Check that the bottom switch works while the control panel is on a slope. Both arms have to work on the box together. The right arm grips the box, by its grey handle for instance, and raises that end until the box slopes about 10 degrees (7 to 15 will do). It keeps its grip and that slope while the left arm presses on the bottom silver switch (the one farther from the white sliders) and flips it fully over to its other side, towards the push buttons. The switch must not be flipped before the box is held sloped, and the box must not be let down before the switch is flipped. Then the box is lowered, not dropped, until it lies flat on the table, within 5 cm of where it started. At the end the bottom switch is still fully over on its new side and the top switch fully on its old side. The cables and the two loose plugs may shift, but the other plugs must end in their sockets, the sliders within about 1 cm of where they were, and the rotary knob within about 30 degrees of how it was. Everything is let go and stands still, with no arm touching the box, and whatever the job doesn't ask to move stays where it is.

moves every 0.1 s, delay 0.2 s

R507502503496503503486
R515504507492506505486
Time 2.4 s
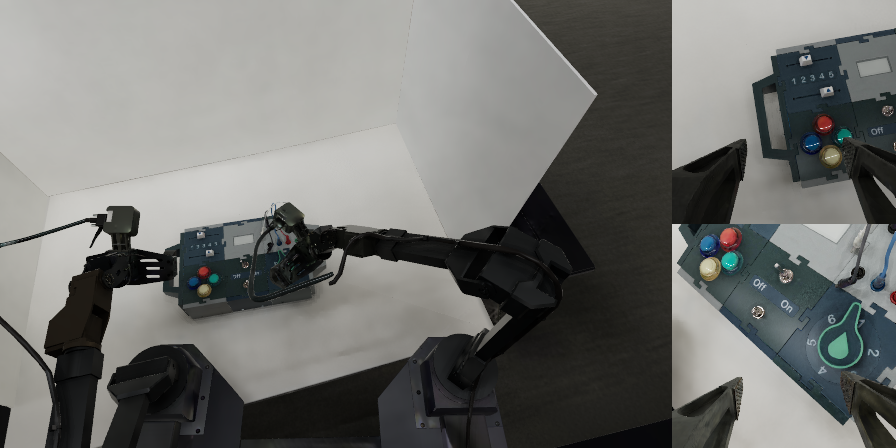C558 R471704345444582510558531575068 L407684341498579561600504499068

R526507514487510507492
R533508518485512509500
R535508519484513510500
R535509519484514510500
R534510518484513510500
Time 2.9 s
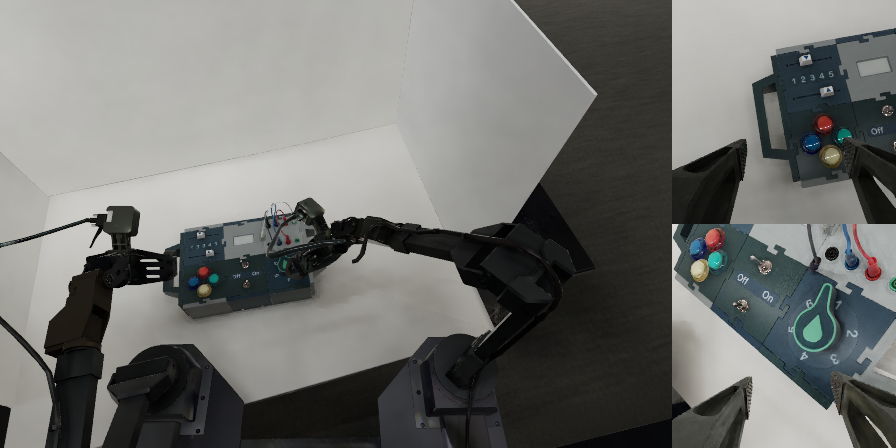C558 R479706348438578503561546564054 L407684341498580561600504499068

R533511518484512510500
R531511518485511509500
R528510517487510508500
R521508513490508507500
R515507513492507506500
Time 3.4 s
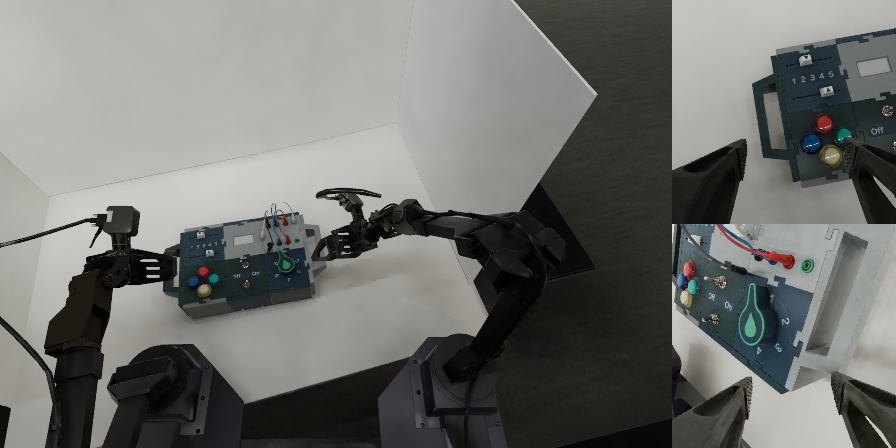C558 R493712357429570497564566539054 L407684341498579561600504499068

R511506513493506506500
R510505514494505505500
R508503514496504504500
R506501512498503504500
R503501512498504504500
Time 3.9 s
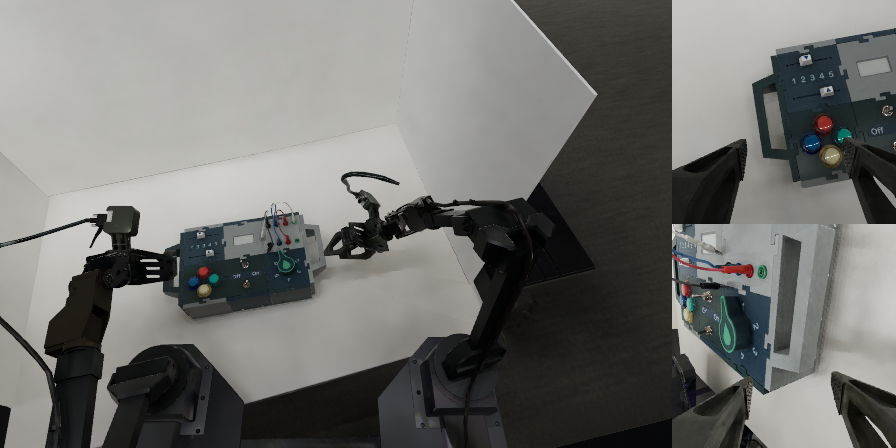C558 R499716360424565495562575523054 L407684341498579561600504499068

R500501512497504504500
R499501512497504504500
R498501512496504504500
R499499510498503503500
R500497508500502502500
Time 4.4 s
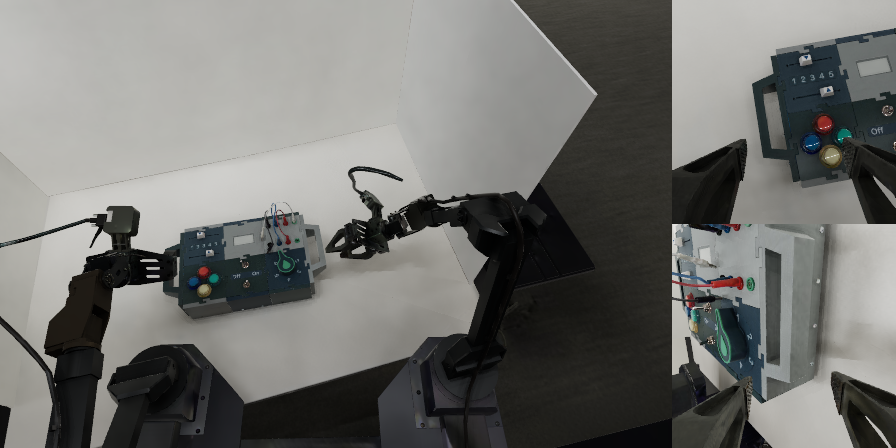C558 R499718363421561494560579515054 L407684341498579561600504499068

R500497507
R501497507
R501496507
R501496506
R501496506
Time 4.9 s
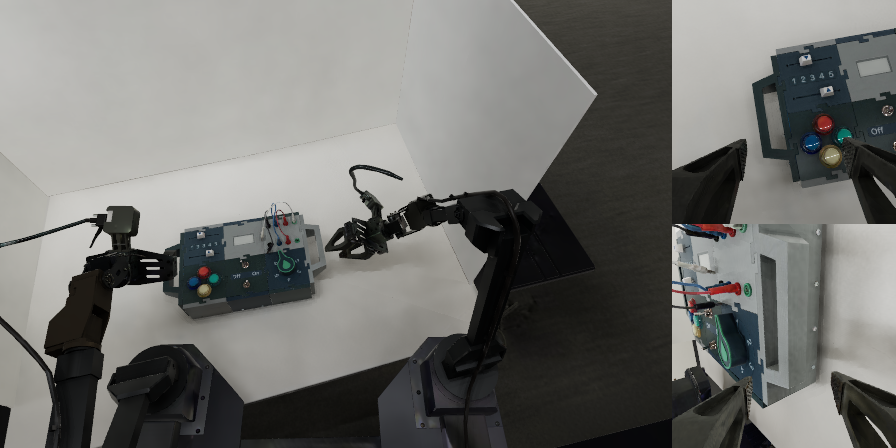C558 R499719364420560494559580512054 L407684341498579561600504499068

R501496506
R501496506
R501496506
R501496506
R501496506
R501496507
R501496507
R501496506
R501496506
R501496506
R501496506
R501496506
R501496506
R500497504
R500498502
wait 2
R493505507
R486512511
R478518514
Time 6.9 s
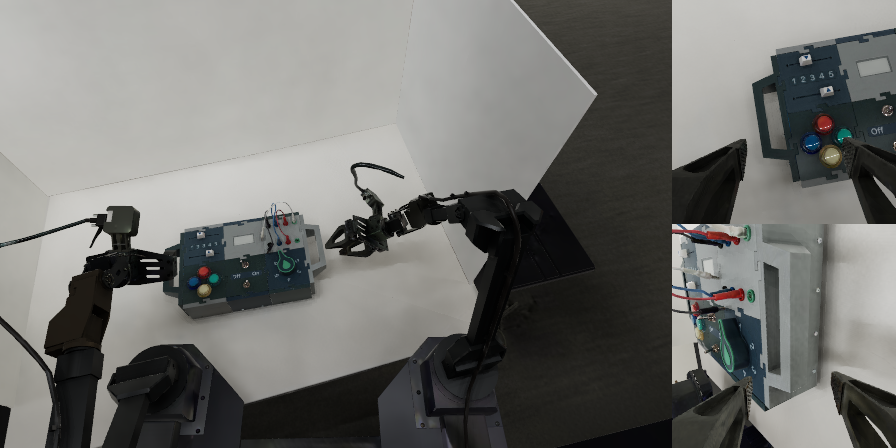C558 R499718365420559495558580513054 L407684341498579561600504499068

R473520512
R476516508
R482512504
R489507502
R493505500
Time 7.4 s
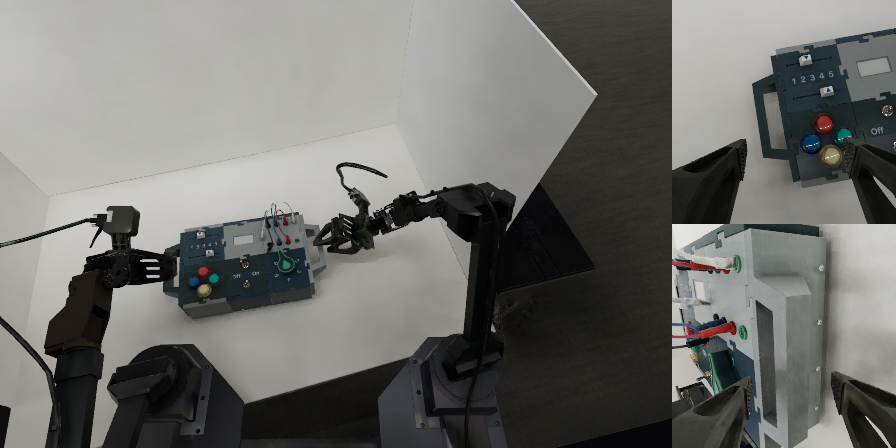C558 R491725370419559496558580512054 L407684341498580561600504499068

R495502499501498500460
R497502498500498500460
R497501498501498500460
R497501497501498500476
R497501497501498500476
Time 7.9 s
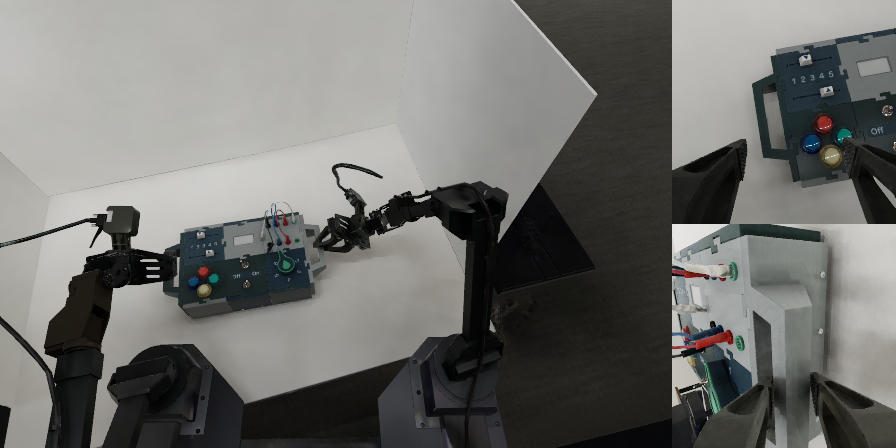C558 R489726371419559496558580512024 L407684341498580561600504499068

R497501497500499500476
R497501497
R497501497
R497501497
R497500498
R498501497
R498501497
R497495497 L513501501497497500460
R496490497501499499490 L526503501493494500460
R494483497501498498490 L539502504492497502460
R493476497501498497490 L539501505492498504465
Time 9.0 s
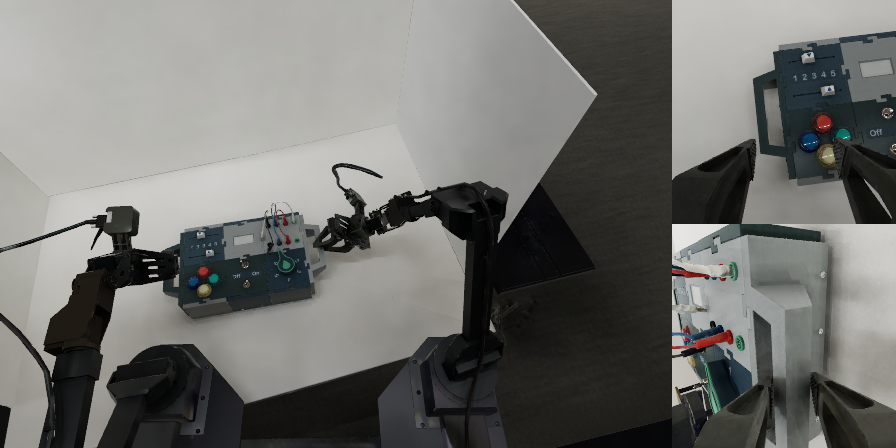C558 R489726371419559496558580512025 L410685341496581558600501504045

R492471499502499498490 L537501505493496504477
R491467501504499498490 L537502505493495504495
R490465501504499498490 L538502505493495503500
R489463502504499498490 L538503506493495502500
R489465503505499498490 L537507506496496502500
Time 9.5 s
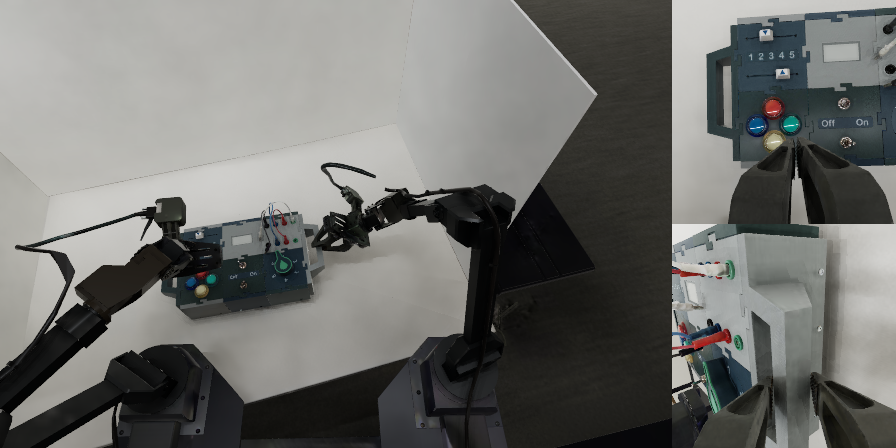C558 R488722369424565494564576511025 L428687342491589546599504511000

R489466504505499499490 L537510505498498501500
R489467505505499499490 L537511504
R490469505505499500490 L528515505
R491472505505499500490 L518518504
R491473505505499501490 L511518504
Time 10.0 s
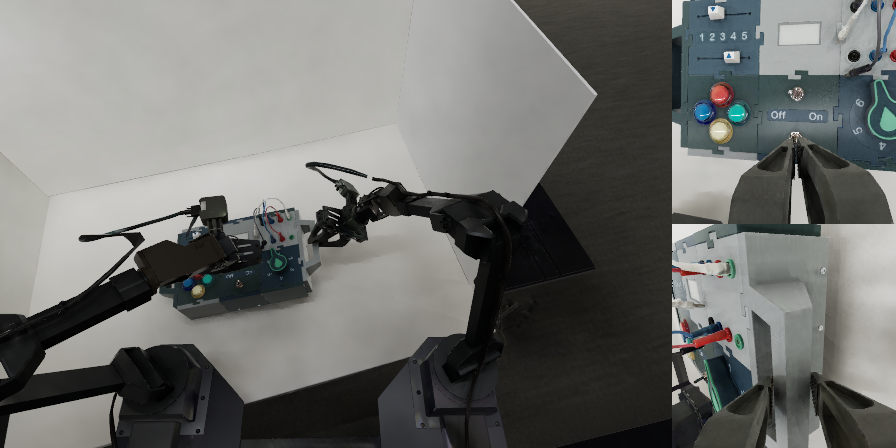C558 R487715368429570493569572511025 L444693343488591539599507516000

R492475505505500501490 L507517502
R492476505505500502490 L503513500
R492477505505500502490 L501511499
R492477506505499502490 L499510499
R492477505505499503490 L498510499
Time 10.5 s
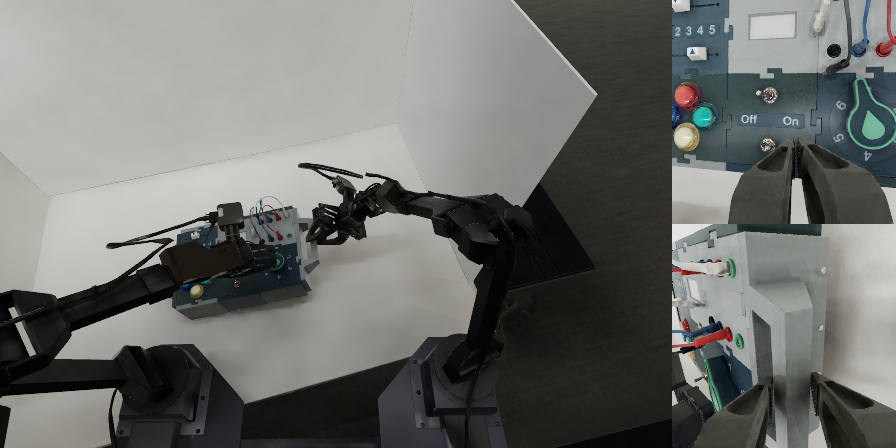C558 R486713368431572494571569511025 L449699345488591540599506516000

R492478505505499503490 L498509499
R493478505505500503490 L498509499
R492477505505500503490 L498509499
R492477505505499503490 L498506499
R492478505505499503490 L498503499
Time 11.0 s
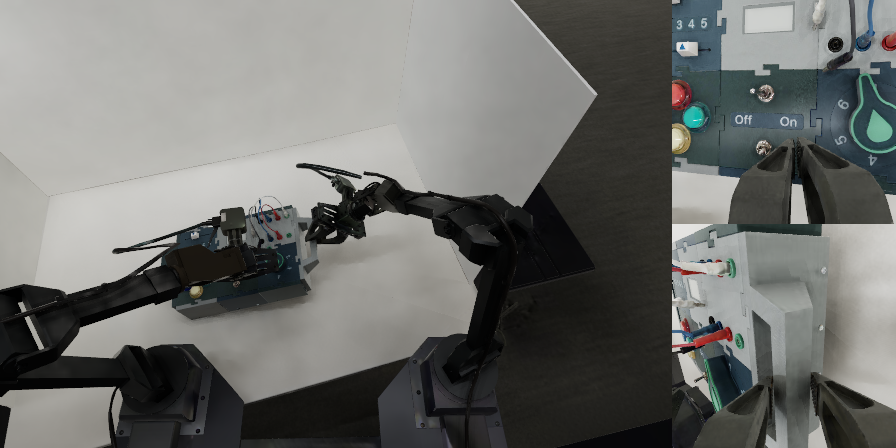C558 R485712368431572494572569512025 L449704345488591540599506516000

R493479505505499503490 L498501499
R493479506505500503490 L498501499
R493479505505499503490 L498501499
R493479505505499503490 L498500499
R493479506505500503490 L497500499
R493479505505499503490 L497500499
R493480505505499503490 L498500499
R493479505505500503490 L497500499
R493479505505499503490 L497500499
R493480505505499503490 L497500499
R493480505505500503490 L497500499
R493480506505500504490 L497500499
R493480505505499503490 L498500499
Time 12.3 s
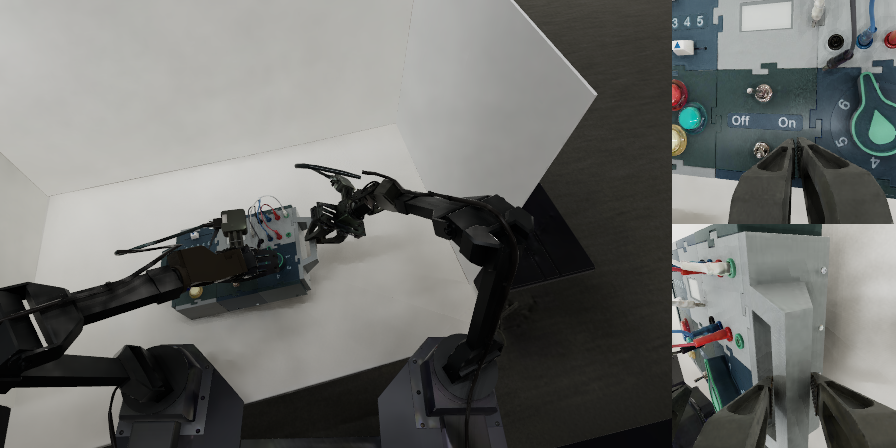C558 R485712368432573494572568512025 L449705345488591540599506515000

R493479506505500504490
R493480505505500504490
R493480505505500503490
R495484504504499503490 L499507497
R496487503503500502490 L498515495499502499500
R497490503502500502490 L495518496
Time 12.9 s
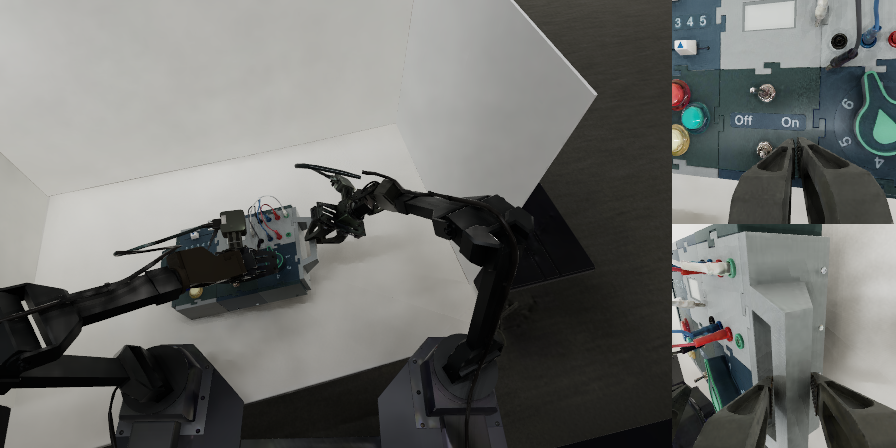C558 R485712368432573494572568512025 L448705345488591540599506516000

R497492502 L493518498
R497491502 L490514500
R497491502 L488511500
R497491502 L487508500
R497491502 L487507500
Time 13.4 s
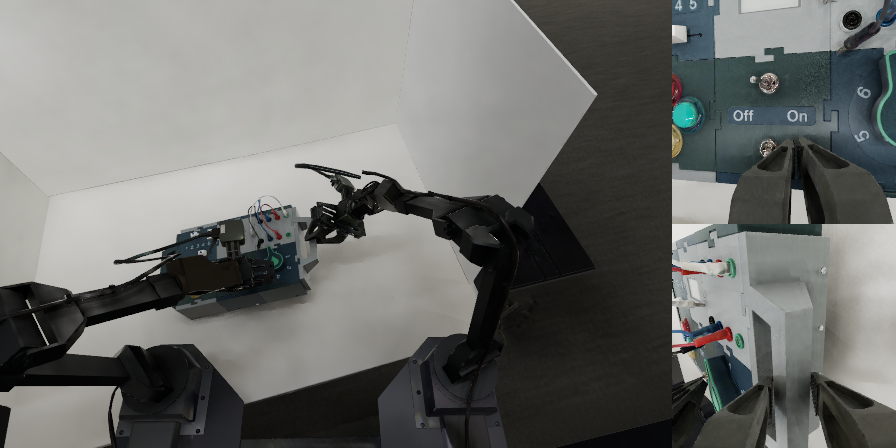C558 R485712368432573494572568512025 L447711343490591540599505512000

R497491502 L487505500
R497491502 L487503500
R497491502 L490502500
R497491502 L493502500
R497492502 L500496500
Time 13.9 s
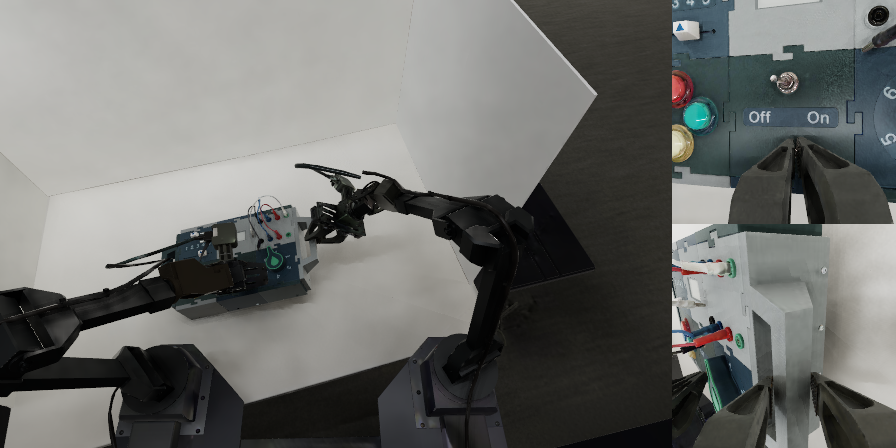C558 R485711368432573494572569512025 L442713342490591540599505513000

R498493502 L504491499
R498494501 L508481498
R498494501 L511474499
R499494501 L511474500
R498494501 L508483501
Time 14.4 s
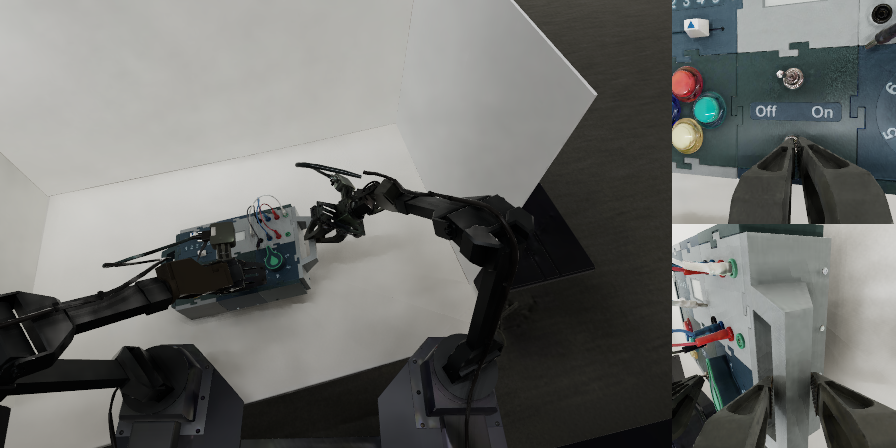C558 R485711368431572494571569512025 L442710341489591539599506514000

R499494501 L507485500
R498494501 L507485499
R499494501 L507485499
R498494501 L506486500
R498494501 L506487500
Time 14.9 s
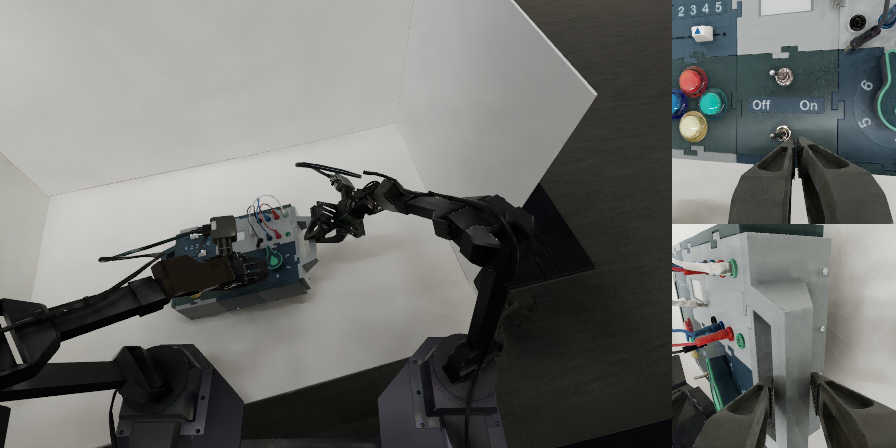C558 R485711368431572494571569512025 L444704340488591539599506514000

R498494501 L506488500
R498494501 L507488500
R499494501 L506488500
R499495501 L505491501
R499497501 L505494502
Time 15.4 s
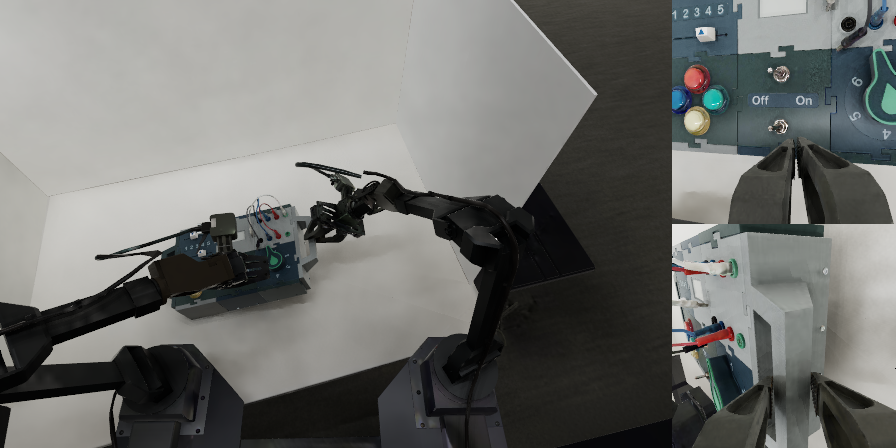C558 R485711368431572494571569512025 L445700339488591539599506514000

R500497501 L504495502
R500497501 L504496502
R500498501 L504496502
L504496503
R500498501 L504496502
L504496503
L504496503
L504496503
L504496503
L504496503
L503497502
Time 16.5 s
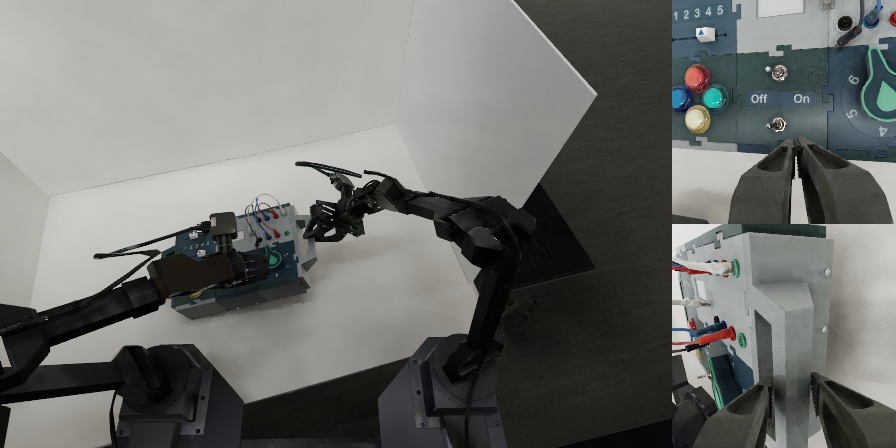C558 R484710368430572495571570513025 L446699339488591539599507514000

hold
hold
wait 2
R502511501501499499490
R505522502502499499490
R509534500502499503490
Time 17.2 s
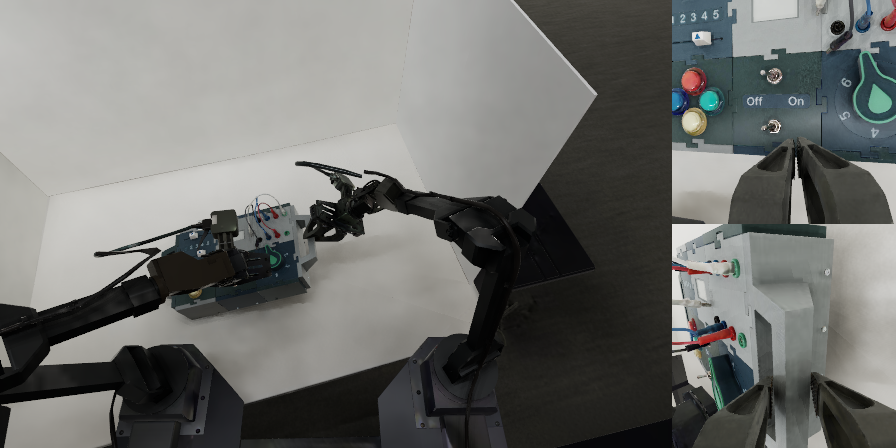C558 R484710368430572495571570513025 L447697340490591540599505514000

R514546496499500506490
R514544493496500505490
R512541490495500504490
R511539490494500504490
R510536489494500503490
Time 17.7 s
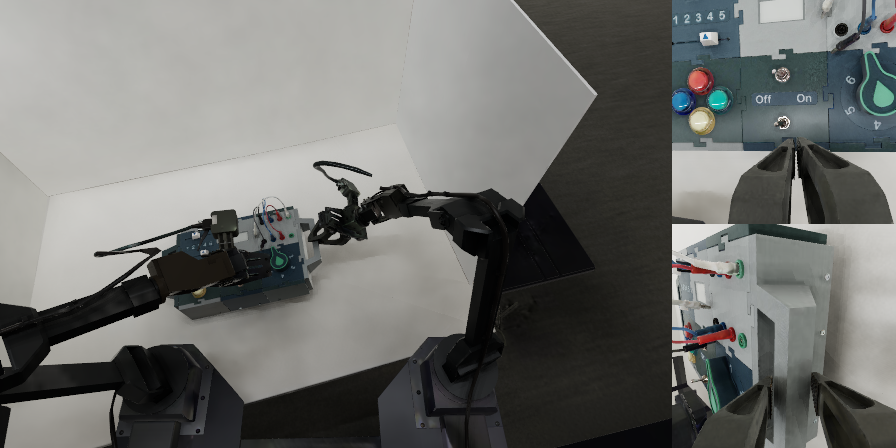C558 R487718371424565498564575517025 L447697340490591540599505514000

R509532488495500502490
R508528488495500502490
R506524488495500501490
R506523487495499500490
R506523487495499500490
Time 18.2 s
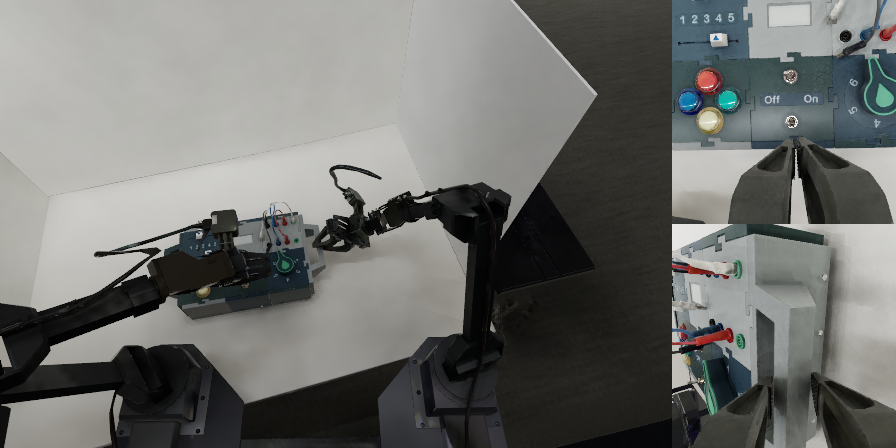C558 R489725371420561497559579516025 L447697340490591540599505514000

R507525487495499500490
R506527487494499499490
R506529486494499497490
R506532486495499496490
R506532486495499496490
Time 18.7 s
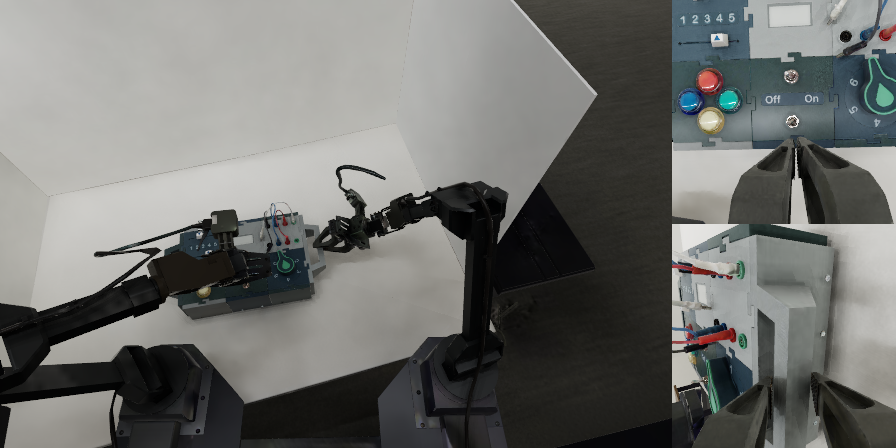C558 R489726371417556497555582516025 L447697340490591540599505514000

R507530486495499495490
R508530486494499495490
R508530486494499495490
R507531485494499494490
R507530486494499494490
R507530486494499495490
R508530485494499494490
R508531485494499494490
R507530486494499495490
R508528486494499495530 L500500500500500500540
R508526485494499494530 L500500500500500500540
R509521485494499494524 L500500500500500500540
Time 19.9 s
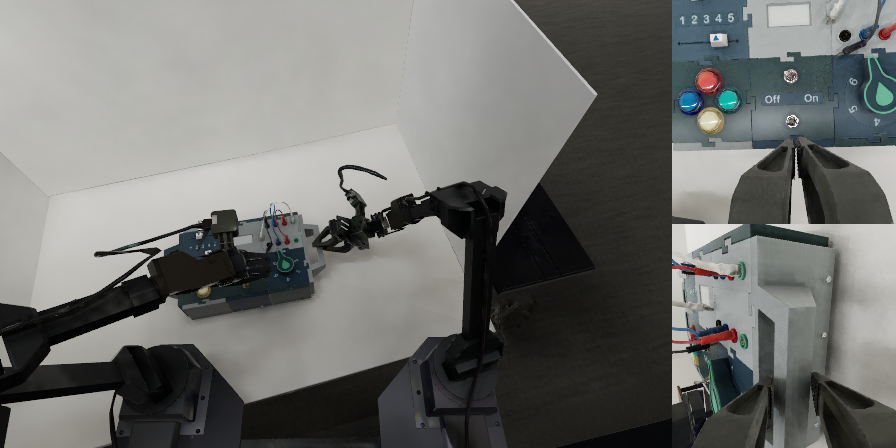C558 R489726372417555498554583516025 L447697340490591540599505514000

R508512486495499496505 L500500500500500500538
R515504486495499497500 L500500500500500500525
R522498486495499497500 L500501499500500500511
R529496486494500498500
R529497486494500498500
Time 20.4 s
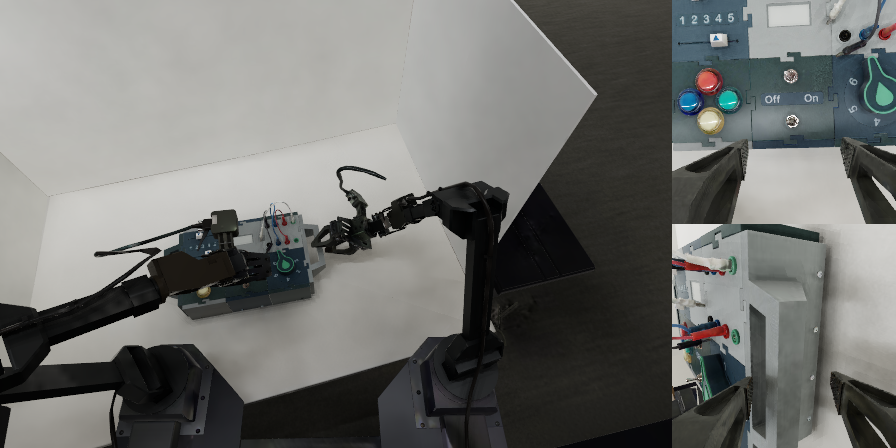C558 R491726371418558497557581517054 L447697340490591540599505514066

R525500486494499498500
R520504486495499497500
R516506485494499497500
R514507486494500498500
R512508486494500498500
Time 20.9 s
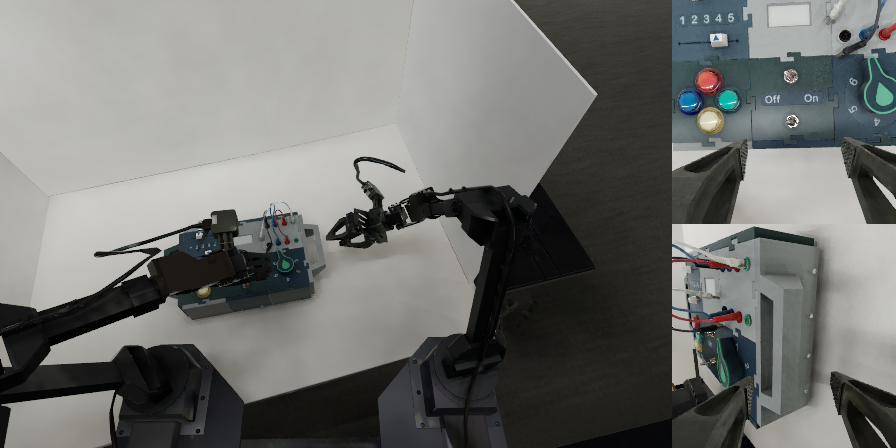C558 R500719372419558498557580517054 L447697340490591540599505514067

R511509487494500498500
R510510486494499498500
R510510487494500498500
R510509487494500498500
R508511487494500498500
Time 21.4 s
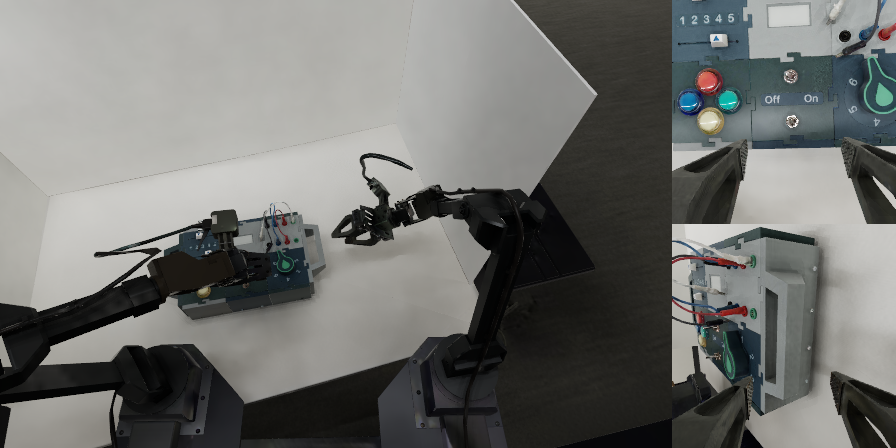C558 R503716371419558497557580517054 L447697340490591540599505514067

R506514487494500498500
R505515488493500498500
R504515487493500498500
R504515488494500498500
R504515489494500498500
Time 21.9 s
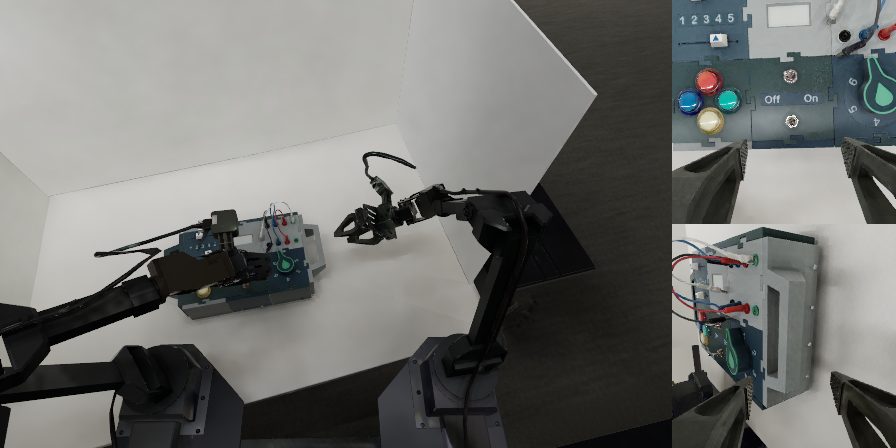C558 R505714371419558497557580517054 L447697340490591540599505514067

R504516488494500498500
R504516489494500498500
R504516488494500498500
R504516488494500498500
R504516488494500498500
R504516488494500498500
R504516488494500498500
R504516489494500499500
R504516489494500499500
R504516489494500498500
R504516489495500498500
R504516489495500498500
R504517489494500498500
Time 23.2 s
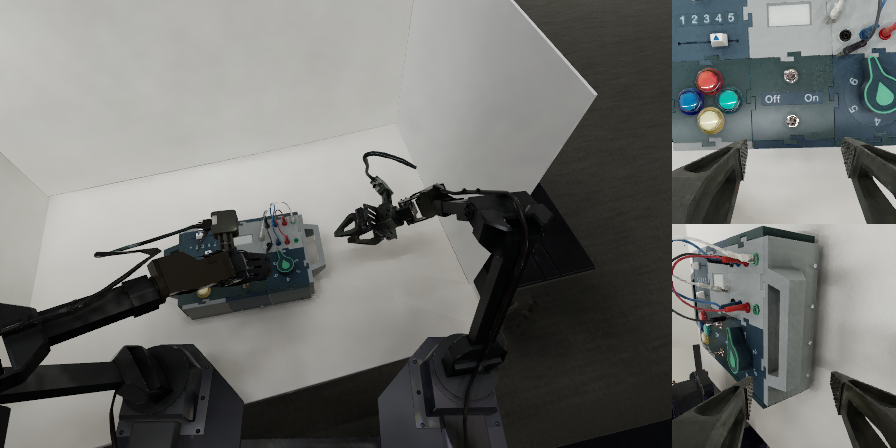C558 R505714371419558497557580517054 L447698340489591540599505514067

R503517488494500498500
R503516489495500498500
R503517488494500498500
R503516488494500498500
R503516488494500498500
R503516488494500498500
R503516488494500498500
R503516488494500498500
R503516488494500498500
R503516488494500498500
R503515490495500499500
R502511493497499499500
R502507496
R501505497
R501505498
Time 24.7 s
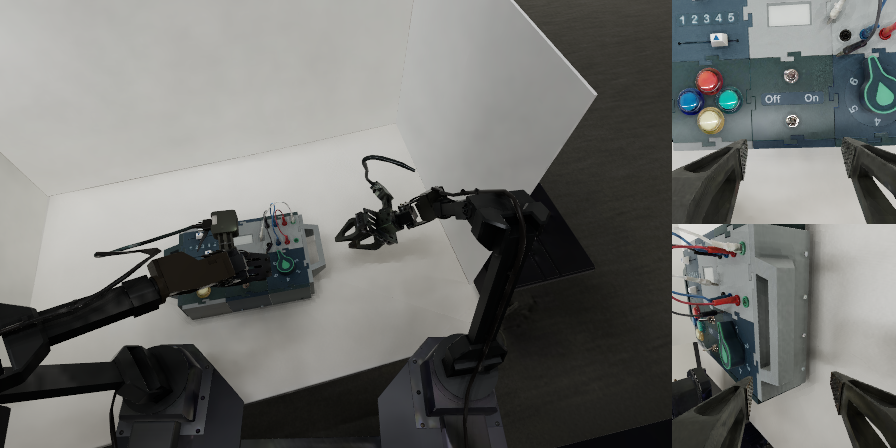C558 R505717369420559495558580514054 L447698340489591540599505514067

R501505499
R502505498
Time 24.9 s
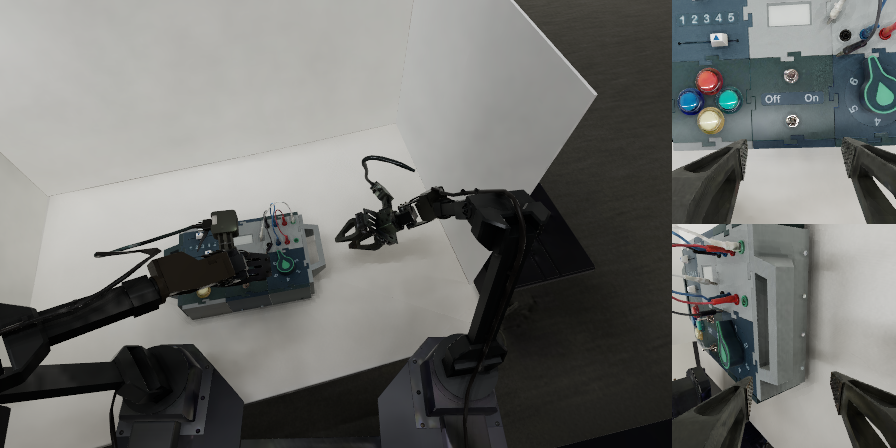C558 R505717369420559495558580514054 L447698340489591540599505514067

done
